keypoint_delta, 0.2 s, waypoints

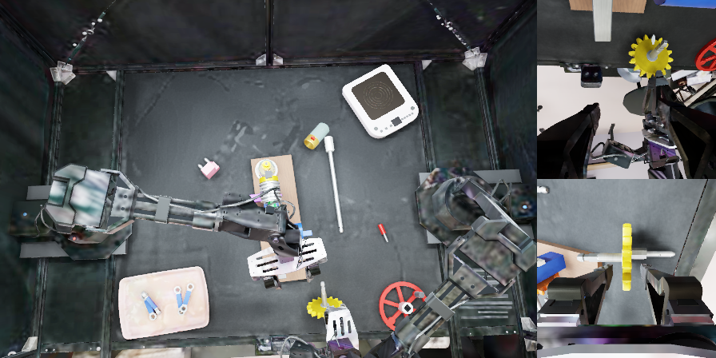R 143 973 -92, -14 90 42, 14 44 -89, 29. L 53 869 -9, 19 89 -42, 96 -8 25, 54. Camera 1053, 0 97 23, 100 0 0

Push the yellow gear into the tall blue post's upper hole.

R499506504502498505504502498 L500500500504499501496500499
